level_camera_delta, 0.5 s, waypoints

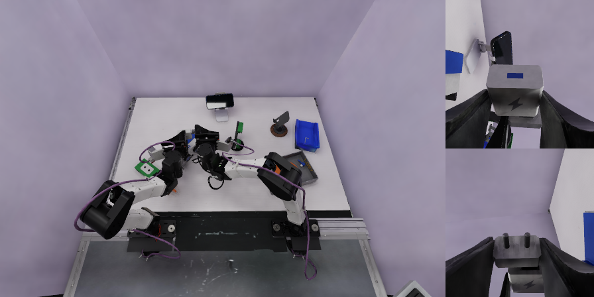R -104 759 553, -10 10 99, -1 99 -11, 44. L -174 771 530, -15 12 98, -4 -99 11, 48. Camera 951, 0 85 52, 100 0 0

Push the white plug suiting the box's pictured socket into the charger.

R500512500497500498456 L500500500500500500457
